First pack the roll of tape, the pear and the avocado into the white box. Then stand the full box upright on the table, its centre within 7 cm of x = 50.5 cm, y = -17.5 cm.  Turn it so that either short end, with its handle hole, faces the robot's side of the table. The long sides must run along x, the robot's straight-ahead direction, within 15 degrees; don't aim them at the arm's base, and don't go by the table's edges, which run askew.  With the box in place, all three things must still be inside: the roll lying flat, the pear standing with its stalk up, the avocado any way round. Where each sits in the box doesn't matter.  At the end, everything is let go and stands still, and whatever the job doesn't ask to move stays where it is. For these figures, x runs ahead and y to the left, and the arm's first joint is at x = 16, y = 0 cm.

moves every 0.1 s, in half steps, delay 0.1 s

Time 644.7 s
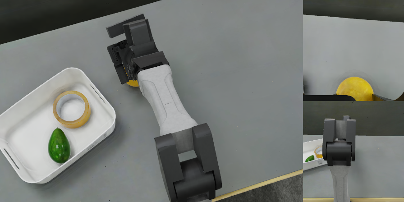C571 R488748360475582551590501543063

R417298478524468509490
R394312456524458511490
R374358432520450510490
R367398420516444509490
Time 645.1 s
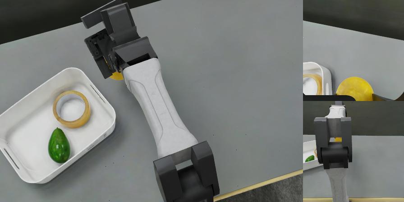C571 R475726354466580549583500556063

R368434411512442508490
R370448410512442510490
R370456410512442510490
R371464408512442510490
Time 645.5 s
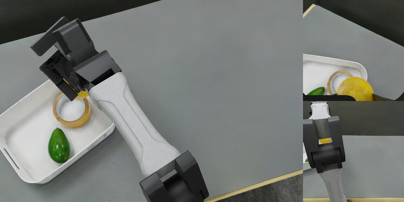C571 R453723339452580537562501578063

R371472412510444509490
R372480417508444509490
R386484433508452509490
R404488445506458508490
